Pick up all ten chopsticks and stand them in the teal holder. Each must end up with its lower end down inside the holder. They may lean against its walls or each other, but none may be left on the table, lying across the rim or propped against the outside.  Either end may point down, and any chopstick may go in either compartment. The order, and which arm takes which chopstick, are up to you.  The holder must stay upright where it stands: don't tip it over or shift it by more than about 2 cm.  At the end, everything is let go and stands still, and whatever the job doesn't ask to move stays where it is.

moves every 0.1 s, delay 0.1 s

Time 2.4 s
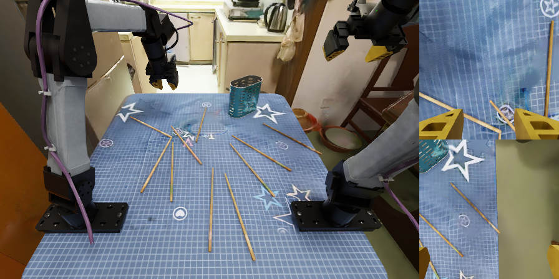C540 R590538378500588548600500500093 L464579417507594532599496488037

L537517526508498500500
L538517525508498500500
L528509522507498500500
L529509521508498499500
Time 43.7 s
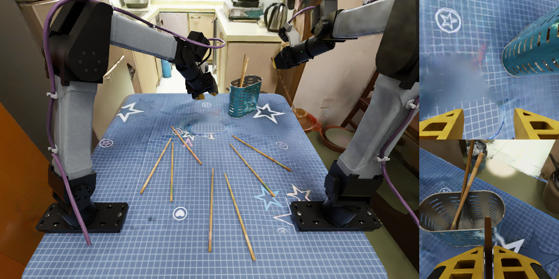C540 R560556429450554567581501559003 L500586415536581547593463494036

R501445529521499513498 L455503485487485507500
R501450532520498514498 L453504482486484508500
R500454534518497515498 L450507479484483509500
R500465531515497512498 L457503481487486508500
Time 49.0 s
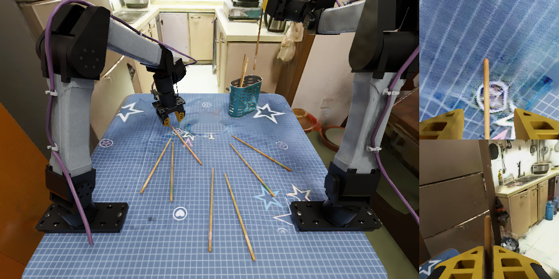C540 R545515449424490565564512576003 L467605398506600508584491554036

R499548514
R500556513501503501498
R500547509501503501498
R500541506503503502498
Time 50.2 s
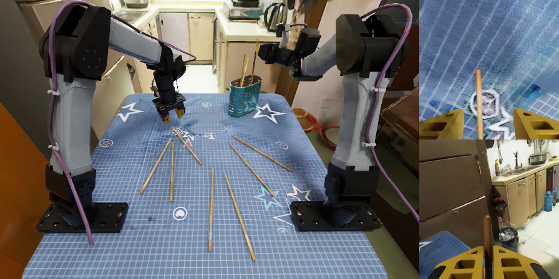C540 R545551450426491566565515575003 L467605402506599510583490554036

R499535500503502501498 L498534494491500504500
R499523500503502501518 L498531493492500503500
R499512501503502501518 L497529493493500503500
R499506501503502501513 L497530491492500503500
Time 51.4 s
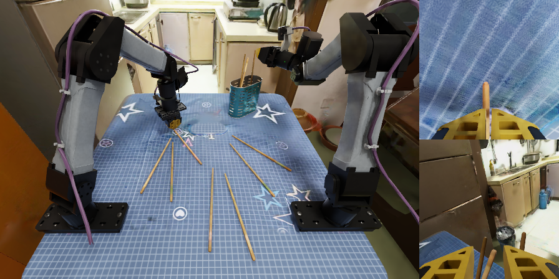C540 R546549445429492570568517571020 L467613401503600503584496555000

R478487484482510504500 L499519489494500502500
R474498479477512504510 L500518489495500502500
R473503475476512503510 L500517490495500502500
R483509482480511502506 L500517490495500502500
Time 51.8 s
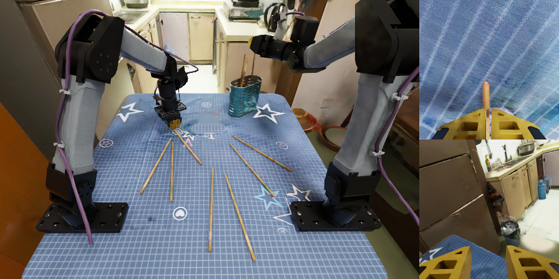C540 R536542438433499574571528564027 L467613401503600503584496555000

R488519484480510500500 L501502490497502502500
R490525485480509499500 L502488491500504503500
R487526480480508499500 L504473492502505503500
R488517482486506500500 L504473494503505502500
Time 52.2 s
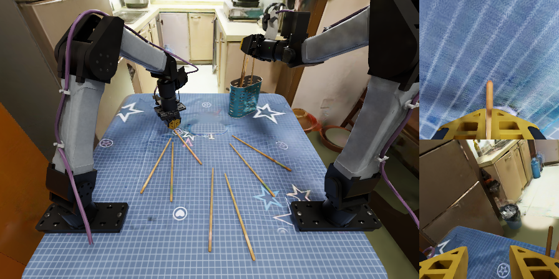C540 R529545432438514577575539554030 L466611400501600502584498554000

R487516479486506499500 L512471503507507500500
R487519476485506498500 L517476508510508500500
R484523472483506498500 L521479511511509500500
R482525469483505497500 L523477514514510500500
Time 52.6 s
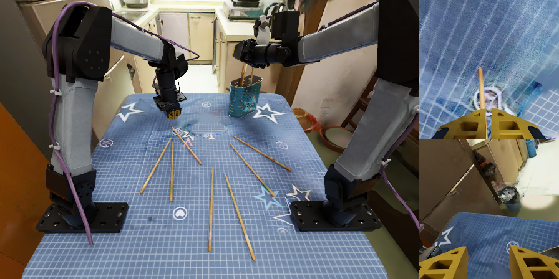C540 R523551425440527575577544546030 L468601402501599511587493549000

R485528469483505496500 L525474517516510499500
R488530468482505495500 L525472521518510498500
R494522477487505497500 L522479519515507498500
R495521476488505496500 L523478521516507498500
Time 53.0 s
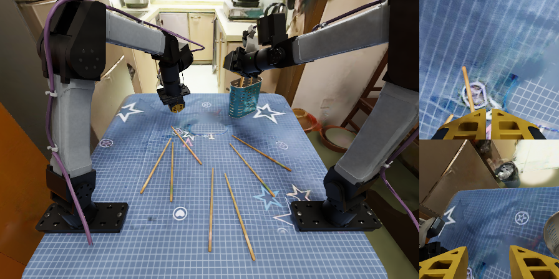C540 R515558415442542570579548538030 L472594404502598521591490541000

R494523474487505496500 L526476522517508497500
R490526468486504495500 L529470524520509497500
R494519475489503496500 L527474521518507496500
R497521474489504495500 L527470522519507496500
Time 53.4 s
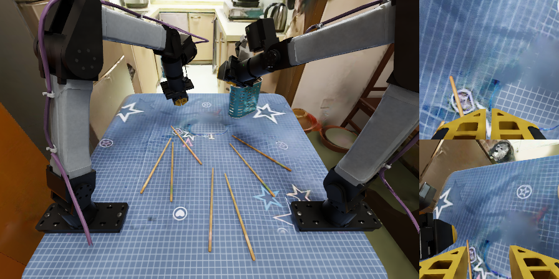C540 R511565406444553564582548531030 L476588408503595532593486533000

R497522472488504494500 L528468523519507496500
R495525466486504493500 L531464524521508496500
R496520472489503495500 L528470521518507496500
R500522473489504494500 L528467520519507495500
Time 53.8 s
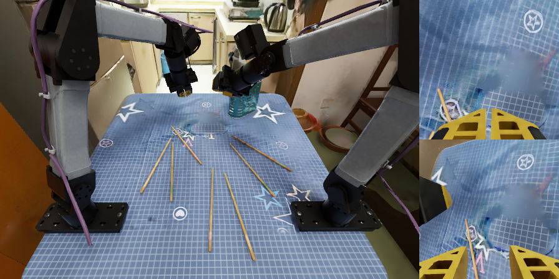C540 R507573395448565555585547525030 L481580412506589545595481524000

R501524471489504493500 L528464521520507495500
R499528466487504491500 L531459522522508495500
R499524470489503492500 L530463520520507495500
R502525470488503491500 L531459519521507494500
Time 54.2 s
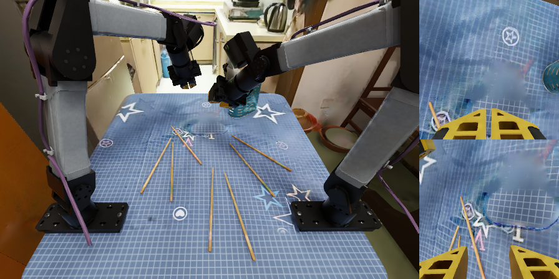C540 R505579386452574547588544520030 L485573415510583555596478516000

R503528469488504490500 L531456519522507494500
R502532464486504488500 L532451520523507494500
R502528471488503490500 L529457518520506494500
R504530471487504488500 L530453517521506494500
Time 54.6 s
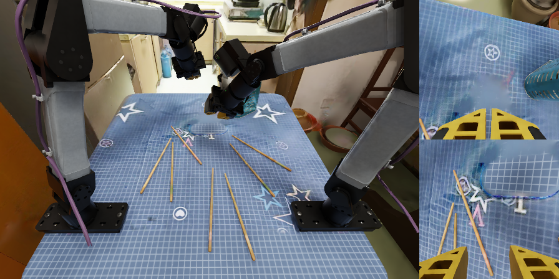C540 R503583377457581540590540516030 L489565418513576563597476509000

R504532469486505486500 L530451516523506494500
R502534464485504485500 L533446515524507494500
R502530461485504485500 L534440514526508493500
R505525462486505485500 L534437514526507493500
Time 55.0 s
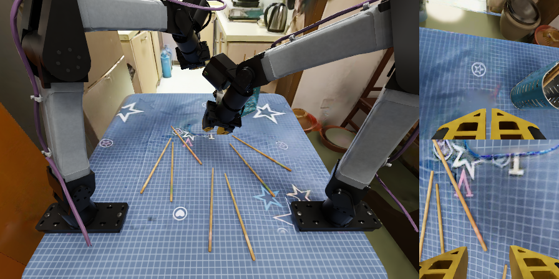C540 R503593364468591526595530511030 L494555421518566573597476498000

R507522462487506484500 L532437512526507493500
R508521461486506484500 L533438512526507494500
R510521459485506484500 L534440511526507495500
R511520461485506485500 L533443510525507495500
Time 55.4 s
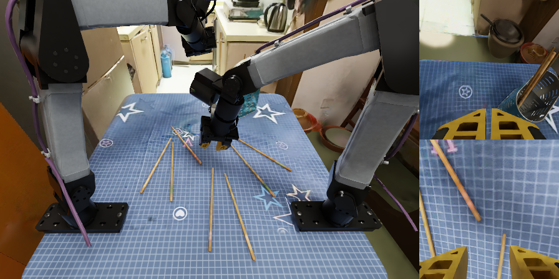C540 R502597353478596516597522507030 L499544423522554581597477489000

R511520463486507485500 L539449512525507496500
R510520464486507485500 L545456514526508498500
R507522473489506489500 L548456514527508498500
R505524481492505493500 L550460514527508498500
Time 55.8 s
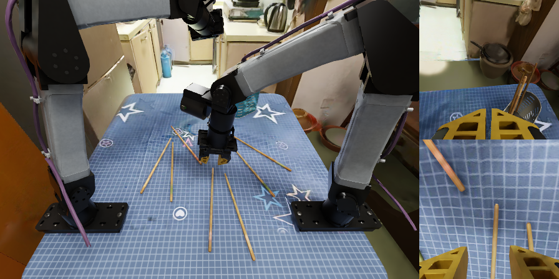C540 R503602343489599506599511502030 L506529424528537589596481478000

R505521488495504495500 L542473513521507498500
R502511496498503498500 L542472511522506498500
R498503502501502501500 L543467509524507497500
R497500504 L541470507522506496500
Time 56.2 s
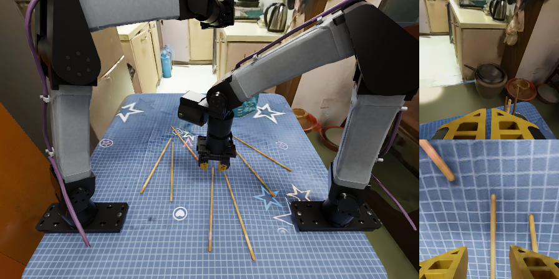C540 R503605341491600504600509499030 L514520427532522592595488470000

R499500503 L547475504523508496500
L549479502523510497500
L544486502519509497500
L540499501515508498500
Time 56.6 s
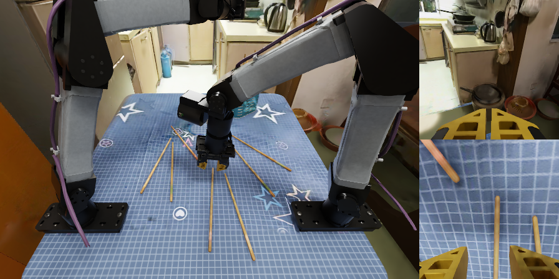C540 R503605341490599504599510499030 L523513428537505593593497463000

L536507500512508498500
L535512500511508497500
L535516499508509498500
L533522499507508498500
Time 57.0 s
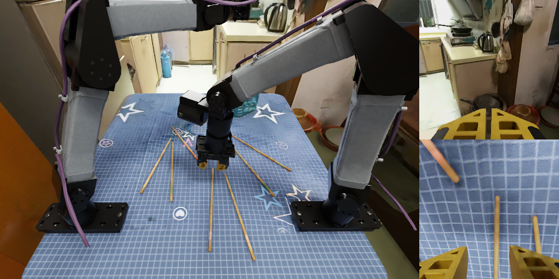C540 R503605341490599504599510498030 L526511429538498592592501462000

L531527498505508498500
L529527498504508498500
L525524498502507499500
L521518498501506499500
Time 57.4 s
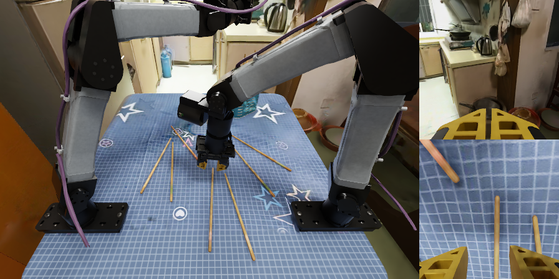C540 R503605341490599504599510498030 L528513429539496592592502461000

L518516498500505499500
L516515499500504499500
L515515499499504499500
L516515499499504499500
L516514499500504499500
L516513499500504499500
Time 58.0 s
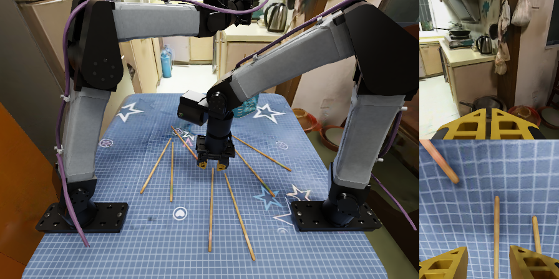C540 R503605341490599504599510498030 L528514429539497592592503461000

L515512499500504498500
L515512499500504498500
L515512499501504498500
L515511499501504498500
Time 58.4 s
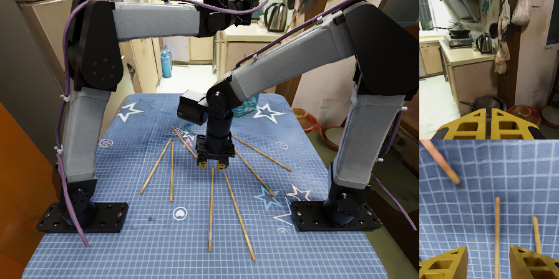C540 R503605341490599505599510498030 L528514429539498592592503461000

L516511499501504498500
L515512499501504498500
L515511499501504498500
L515511499501504498500
L515511499501504498500
L515512499501504498500
L515511499501504498500
L515511499501504498500
R498508503499501498500 L515511499501504498500
R495517506498501496500 L515511499501504498500
R497523506497501494500 L515511499501504498500
R501524504497501493500 L515511499501504498500
R504518503498501494500 L513510499500504498500
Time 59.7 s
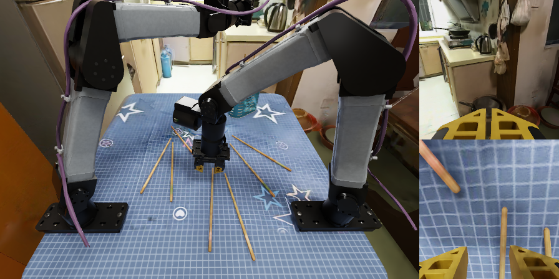C540 R501610342495600503600505497030 L529514429540497592592503460000

R505514502498501495500 L508507499
R505511501498501496500 L502501500
R506510501498501496500 L500496500
R507510500498501496500 L499496500
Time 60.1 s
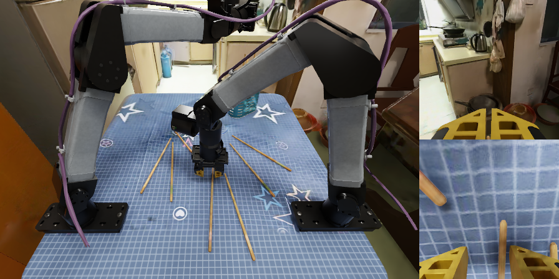C540 R501615342499600501600501497030 L532518428543498590590503457000

R509513499498501495500 L499497500
R511515498498501495500 L499497500
R513517496497501494500 L499497500
R513518496497501494500 L499497500
